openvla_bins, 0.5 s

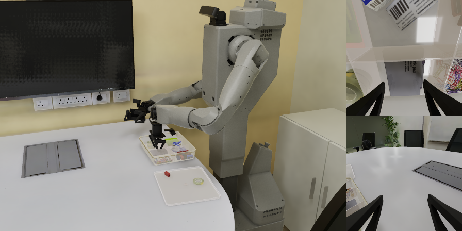R -255 28 2084, -42 40 -82, -91 -14 40, 74. L -91 184 1981, -1 95 32, 34 31 -89, 63. Camera 888, 0 -94 -34

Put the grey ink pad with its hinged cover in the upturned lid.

128 128 128 128 128 128 210 128 136 132 129 128 127 188
